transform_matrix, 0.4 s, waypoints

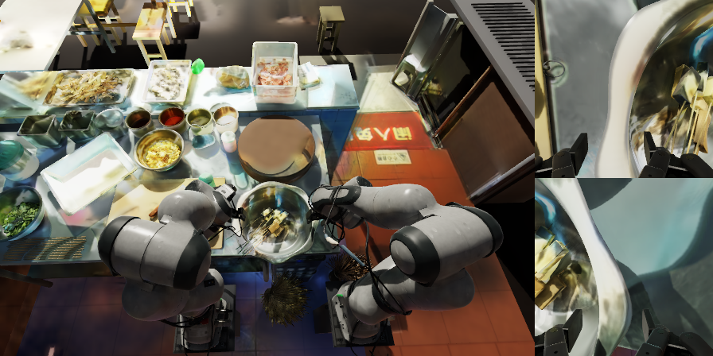R 310 -171 92, -3 35 -94, -6 -94 -35, 66. L 335 173 92, 4 -34 -94, -2 -94 34, 63. Camera -122 49 1249, 50 -1 -87, -3 -100 0
right matrix: 0.998 -0.060 -0.027 0.310 -0.047 -0.935 0.351 -0.171 -0.047 -0.349 -0.936 0.092; gripper: 0.066
left matrix: 0.999 -0.023 0.039 0.335 -0.008 -0.941 -0.338 0.173 0.044 0.337 -0.940 0.092; gripper: 0.063

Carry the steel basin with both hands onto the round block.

right matrix: 0.998 -0.054 -0.017 0.319 -0.045 -0.939 0.341 -0.170 -0.035 -0.340 -0.940 0.086; gripper: 0.061
left matrix: 0.998 -0.048 0.035 0.337 -0.033 -0.939 -0.343 0.171 0.049 0.341 -0.939 0.086; gripper: 0.059
